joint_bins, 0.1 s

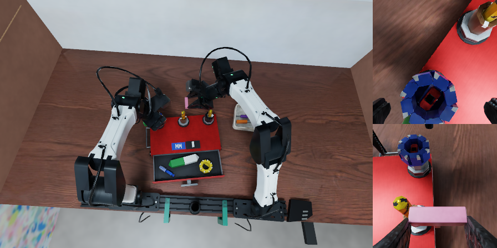R joints 23 124 109 -56 -50 -66, 396 54 177, -10 78 -62, 99 11 -2, 45. L joints -4 88 67 -51 19 40, 334 186 151, 28 -32 -91, -70 -71 3, 73. Camera -15 52 931, 38 1 -92, 7 -100 1

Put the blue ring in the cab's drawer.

128 128 129 127 128 128 0 128 130 128 128 126 127 192
